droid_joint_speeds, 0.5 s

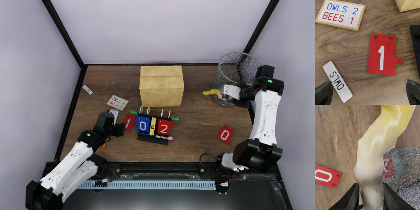R joints -20 79 87 -78 -22 -99, 285 -340 263, 41 24 -88, 91 -19 37, 25. L joints -27 43 27 -34 -9 -10, 222 235 111, 64 -13 -75, -20 -98 0, 81. Camera -172 3 959, 52 1 -86, 0 -100 -1

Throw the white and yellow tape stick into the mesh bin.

[-0.14, 0.09, 0.34, -0.06, -0.15, 0.28, 1.00, 0.16, 0.71, 0.01, 0.70, 0.16, 0.15, 0.12]
